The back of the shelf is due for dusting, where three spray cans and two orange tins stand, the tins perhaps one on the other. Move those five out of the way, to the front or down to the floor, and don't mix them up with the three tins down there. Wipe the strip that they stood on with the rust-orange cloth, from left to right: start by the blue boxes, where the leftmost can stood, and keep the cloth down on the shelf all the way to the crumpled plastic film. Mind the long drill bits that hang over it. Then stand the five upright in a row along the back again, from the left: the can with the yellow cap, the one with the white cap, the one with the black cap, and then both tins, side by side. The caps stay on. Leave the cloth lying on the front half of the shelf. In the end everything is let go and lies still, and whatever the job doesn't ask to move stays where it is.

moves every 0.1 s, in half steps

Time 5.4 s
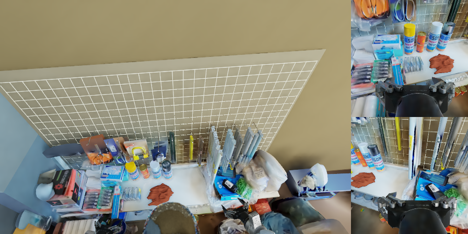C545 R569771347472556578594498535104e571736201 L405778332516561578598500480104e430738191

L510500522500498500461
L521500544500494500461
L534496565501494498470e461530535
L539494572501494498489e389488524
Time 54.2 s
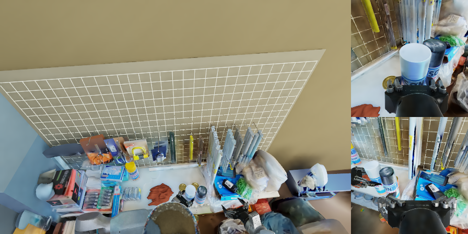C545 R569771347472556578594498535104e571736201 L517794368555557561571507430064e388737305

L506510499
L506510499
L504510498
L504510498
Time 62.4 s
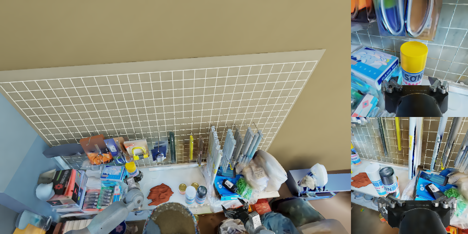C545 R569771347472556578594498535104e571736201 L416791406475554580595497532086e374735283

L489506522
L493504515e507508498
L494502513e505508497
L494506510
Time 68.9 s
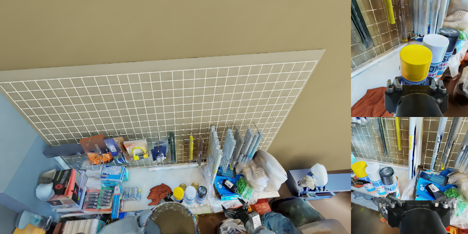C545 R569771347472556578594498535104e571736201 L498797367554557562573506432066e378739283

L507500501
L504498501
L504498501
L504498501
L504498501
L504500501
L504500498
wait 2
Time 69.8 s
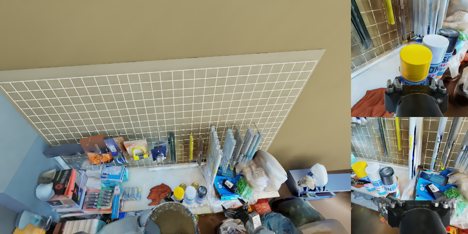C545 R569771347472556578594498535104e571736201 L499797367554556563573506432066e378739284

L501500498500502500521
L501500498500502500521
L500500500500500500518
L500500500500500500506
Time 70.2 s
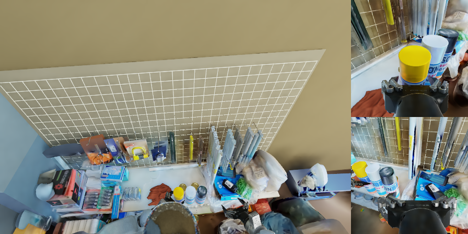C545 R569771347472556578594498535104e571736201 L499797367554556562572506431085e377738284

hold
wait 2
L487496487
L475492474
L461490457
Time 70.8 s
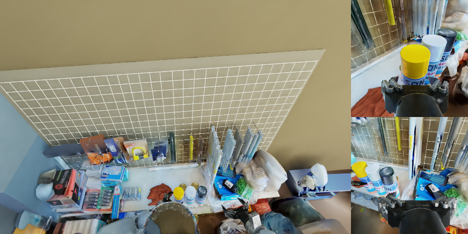C545 R569771347472556578594498535104e571736201 L496795364555556562572507431086e375736281

L455484447
L470490462
L464488483494488501500
L446484496492476501500
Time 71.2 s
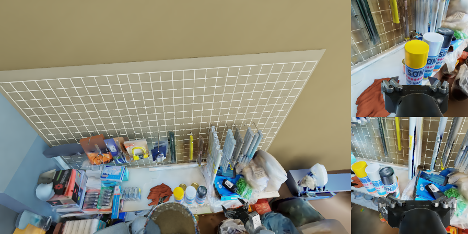C545 R569771347472556578594498535104e571736201 L489794358552557563574505433086e370731276

L445482516490470502500
L459488531487468503500
L471488535489468501500
L470492530490468499500
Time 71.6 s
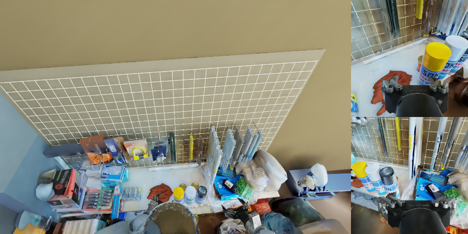C545 R569771347472556578594498535104e571736201 L479791363536564568588502452086e371733275

L469500518490468499500
L468504513489468501500
L472508505487468500500
L471510504487468500500
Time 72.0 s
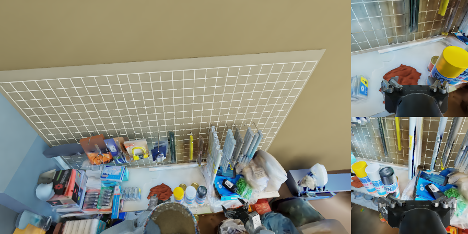C545 R569771347472556578594498535104e571736201 L472793365517571569597499477086e378741276

L470514498489468501500
L476512498492472501500e525522513
L484512494492480501500e517514514
L486508498494486501500
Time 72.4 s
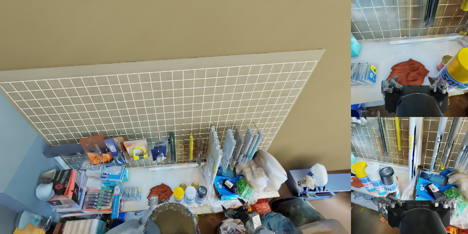C545 R569771347472556578594498535104e571736201 L467795364505575566600499494086e383746278

L488506498496488499500
L487506497496488502500
L490506497496490502500
L493506496496490499500
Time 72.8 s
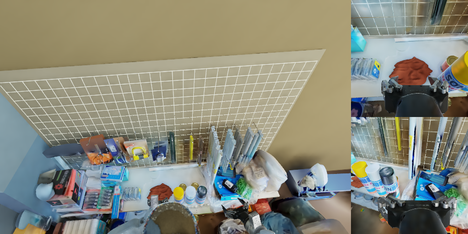C545 R569771347472556578594498535104e571736201 L465797364500577564600499502086e385748279

L490508497496488499500
L493506496497492500500
L496502499
hold
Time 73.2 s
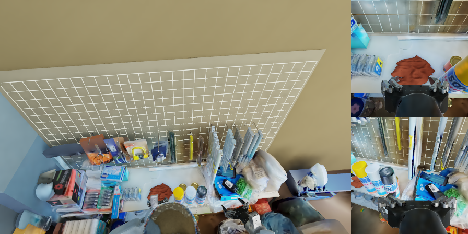C545 R569771347472556578594498535104e571736201 L464797363497578562600499506086e386749278

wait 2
L486524514
L475550526
L467552527
L474548525
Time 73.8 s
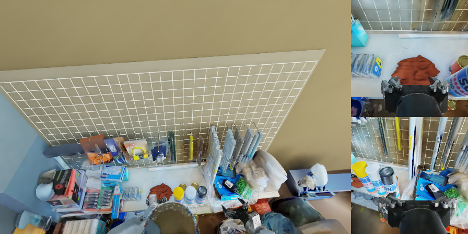C545 R569771347472556578594498535104e571736201 L461805368498578562600498506086e385748278

L482544524
L481540520e506508490
L489532517e511512491
L495528512
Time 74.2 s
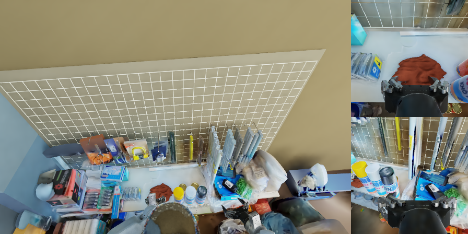C545 R569771347472556578594498535104e571736201 L458812372497578562600499506086e386749277

L497522510
L498518509
L501514506
L501512506
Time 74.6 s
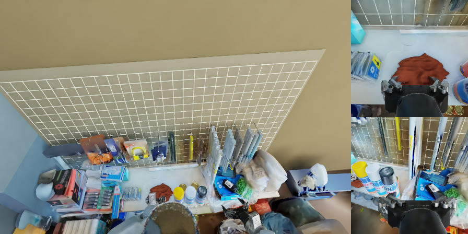C545 R569771347472556578594498535104e571736201 L458815373497578562600499506086e387750277

L501510506
L501510506
L502510507
L502508507
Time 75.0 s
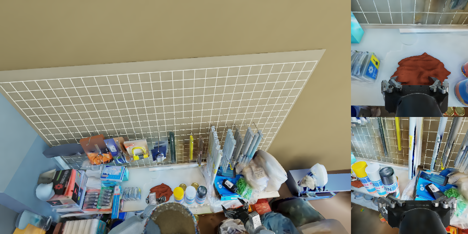C545 R569771347472556578594498535104e571736201 L458817374497578562600499506086e387750277

L501506506
L499504502
hold
hold
hold
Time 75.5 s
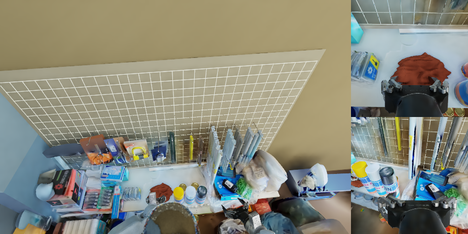C545 R569771347472556578594498535104e571736201 L458817375497578562600499506086e387751277

L500502500500500500460
L498502499500500500460
L497504497499498502460
L497506495499500502460
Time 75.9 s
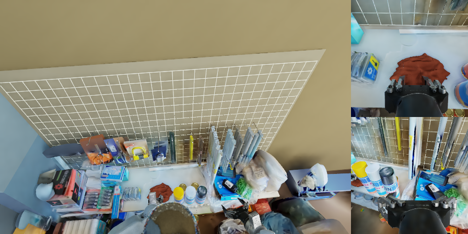C545 R569771347472556578594498535104e571736201 L458817375497578563600499507045e387751278

L498504496500500500460
L500502497500500500460
L500502497499500502460
L500502497499500502460
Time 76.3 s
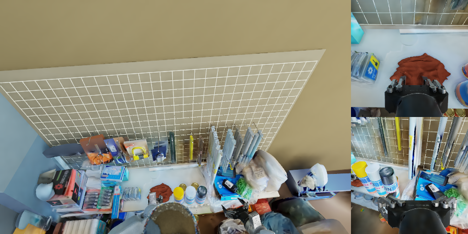C545 R569771347472556578594498535104e571736201 L458817375496578563600499506042e387751277

hold
hold
hold
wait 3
L499498520
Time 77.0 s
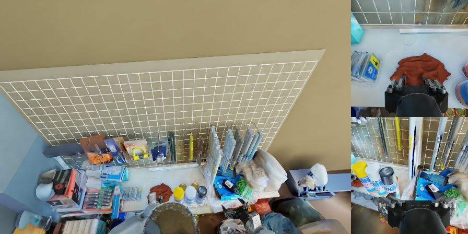C545 R569771347472556578594498535104e571736201 L458818375496578562600500506042e388751278

L496496539
L493488565
L486484579501496498490
L482486568
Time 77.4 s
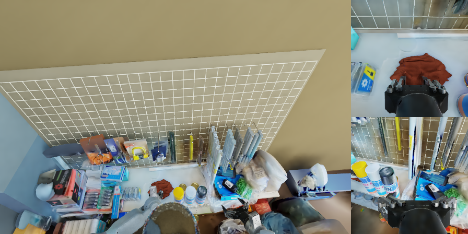C545 R569771347472556578594498535104e571736201 L458817385497579561600499506042e390751284

L482484568
L485484574
L482482587
L484484560
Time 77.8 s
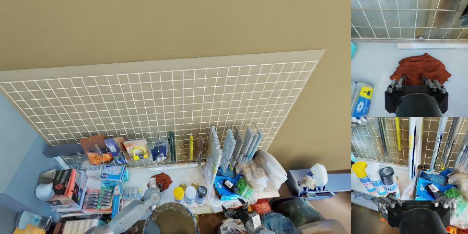C545 R569771347472556578594498535104e571736201 L456816397497579561600499507042e393750291

L471484554502496501490
L461486559e486472535
L444482573503494500490e482464540
L455484548
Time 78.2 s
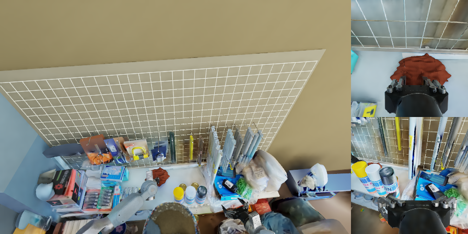C545 R569771347472556578594498535104e571736201 L450814407496579561600499508042e391746296

L447488526
L438492516503496500490
L412492518504494501490
L442492514504496501490e468472494
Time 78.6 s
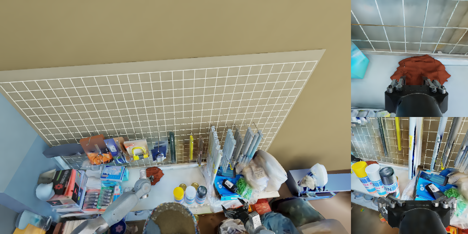C545 R569771347472556578594498535104e571736201 L439814409495579561599498510042e386742295

L441494505503496503490e468472492
L438492503504496501490
L428492502504494501490
L443494502
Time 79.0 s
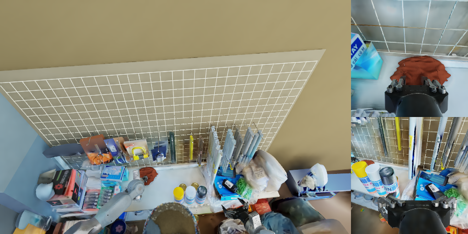C545 R569771347472556578594498535104e571736201 L428814409494578562599498512042e381738292

L453494503
L458494504
L463494503502496501490
L475494502
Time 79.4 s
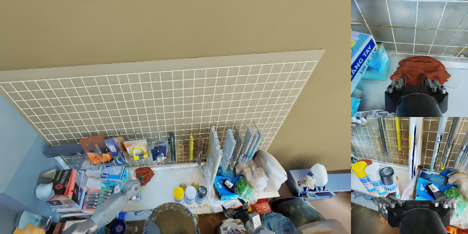C545 R569771347472556578594498535104e571736201 L422814409493578562599498513042e378736290

L477494502e486482501
L476494504e486480501
L478494505
L481494505
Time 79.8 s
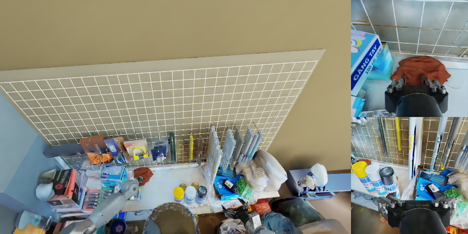C545 R569771347472556578594498535104e571736201 L420814409493578562599498513042e376733290

L478494505
L475494505503498503490
L476494504
L479494503
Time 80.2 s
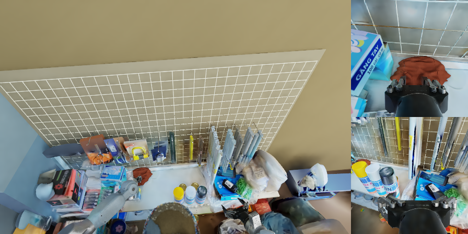C545 R569771347472556578594498535104e571736201 L418814409493578563599498513042e376733289

L483496504
L486496504
L486494504
L486494504
L487496503
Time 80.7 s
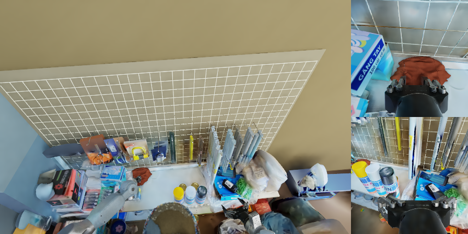C545 R569771347472556578594498535104e571736201 L417814409493577563599498514042e375733289

L492496504
L496496502
L497498503
L499498502
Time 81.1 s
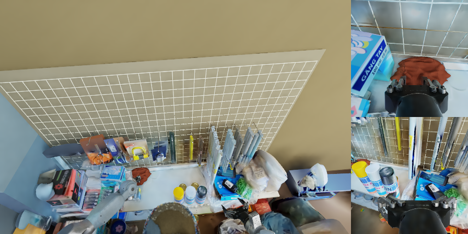C545 R569771347472556578594498535104e571736201 L416813409492577563599499514042e375733289

hold
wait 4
L520500501
L540500502498502499490
L570500504497506497490
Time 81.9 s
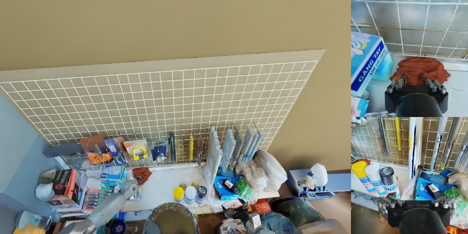C545 R569771347472556578594498535104e571736201 L419813409491577563599500515042e377734290

L591500503495508496490
L575502500497508497490
L575502500497508497490
L578502500496508499490
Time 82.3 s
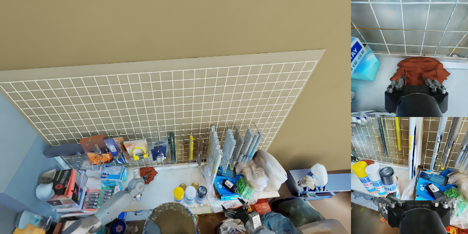C545 R569771347472556578594498535104e571736201 L431813410493579561599500511041e382737295

L594502500495512496490
L588502501497512497490
L585502501496512499490
L588502501496512499490e531500541
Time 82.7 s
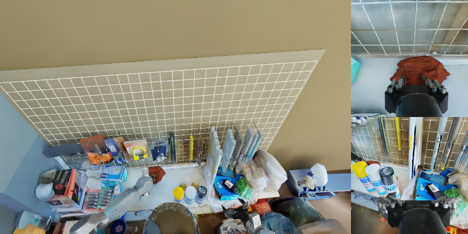C545 R569771347472556578594498535104e571736201 L446813411497580560600500505041e388740301

L588502501496514499490e529494543
L587502502496516499490
L587502499496514499490
L587502499494516501490
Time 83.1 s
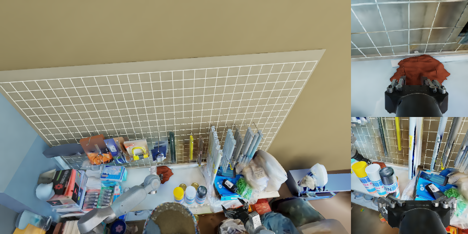C545 R569771347472556578594498535104e571736201 L460813412501582558600501496041e394739308

L589502499494518501490e535488545
L587502499496518499490e531480547
L584502500497520500490
L587502499496522502490
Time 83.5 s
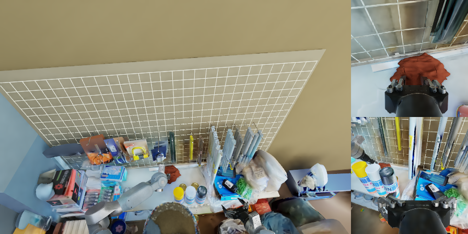C545 R569771347472556578594498535104e571736201 L474813412507583555599502485041e400737316

L586502496494522501490
L586500496494520501490e537472549
L585502498496520502490e540464552
L584500500496522502490
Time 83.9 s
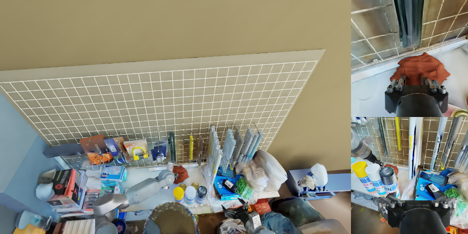C545 R569771347472556578594498535104e571736201 L489813413513585551596503472041e408732324

L581502497495518503490
L577502499493514502490
L575502495494514501490e549466541
L557502498497510500490e538460539
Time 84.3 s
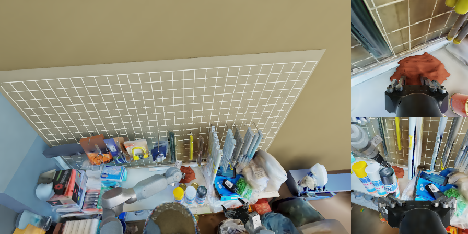C545 R569771347472556578594498535104e571736201 L502814413516587547593503463041e417729331

L545500499499508502490
L544500495497506500490
L539502494e528472523
L529502493e521464525
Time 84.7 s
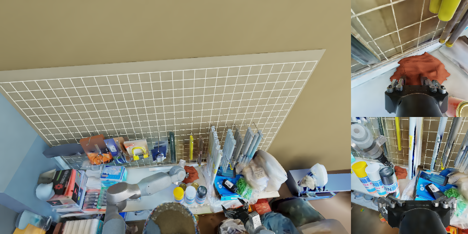C545 R569771347472556578594498535104e571736201 L507813414516587546592503462041e421724335

L525500495500506503490
L524502494
L526500493
L525502492e516474516
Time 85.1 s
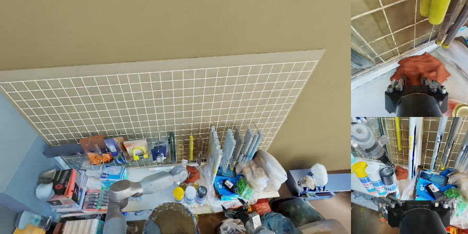C545 R569771347472556578594498535104e571736201 L510813414516588546592504461041e424721337

L525502492498504499490e516468518
L524500494498506499490
L519502493
L515502492
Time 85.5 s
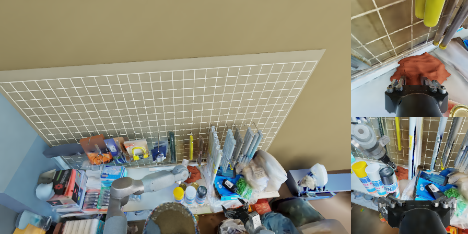C545 R569771347472556578594498535104e571736201 L512813414516588545592504460041e426718339

L515502492e508488506
L513502490e508488506
L513500490
L513500490
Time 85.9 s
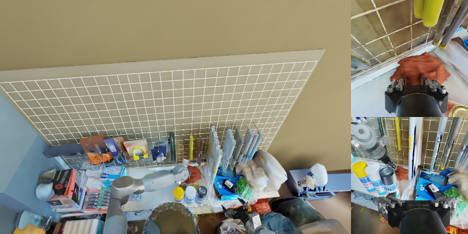C545 R569771347472556578594498535104e571736201 L512813414517588545591503460041e426716340

L512500492
L508502494
L503502497
hold
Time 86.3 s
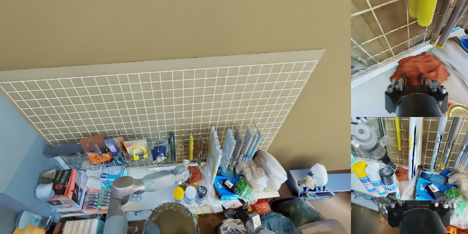C545 R569771347472556578594498535104e571736201 L513814413517588545591503459041e427716340

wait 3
L480498499
L459494497502496501490
L430494499503492500490
L421492501504490498490
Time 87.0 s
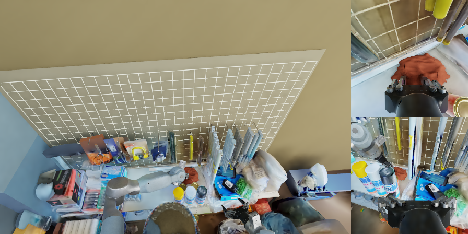C545 R569771347472556578594498535104e571736201 L505813412517587546592502462041e419716338

L435494503504490498490
L440494500504488498490
L434496497505486497490e450494482
L420498499507484498490e442496475
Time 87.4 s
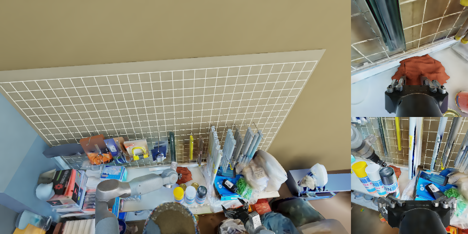C545 R569771347472556578594498535104e571736201 L492812412514585550595502470041e409715334

L420498496506486499490
L424498491504488498490
L421498492504486498490
L451500496503492500490
